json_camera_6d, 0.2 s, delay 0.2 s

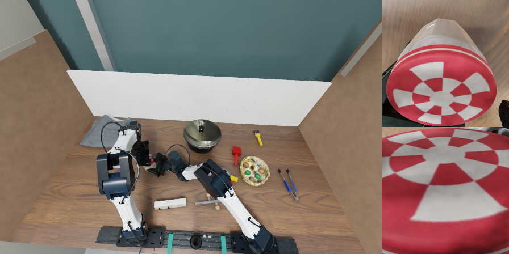R -237 225 926, -96 1 29, 20 -72 67, 74. L -243 174 873, 16 62 77, -25 -73 63, 91. Camera 882, 2 -67 -74
{"right": {"position": [-0.237, 0.225, 0.926], "rotation": [-0.214, -0.696, -0.686, 0.199, -0.718, 0.667], "gripper": 0.074}, "left": {"position": [-0.243, 0.174, 0.873], "rotation": [-0.953, 0.299, -0.038, -0.254, -0.730, 0.635], "gripper": 0.091}}

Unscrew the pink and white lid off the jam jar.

{"right": {"position": [-0.237, 0.225, 0.926], "rotation": [-0.213, -0.696, -0.685, 0.199, -0.718, 0.667], "gripper": 0.055}, "left": {"position": [-0.247, 0.179, 0.885], "rotation": [-0.985, 0.089, 0.149, 0.036, -0.737, 0.675], "gripper": 0.091}}
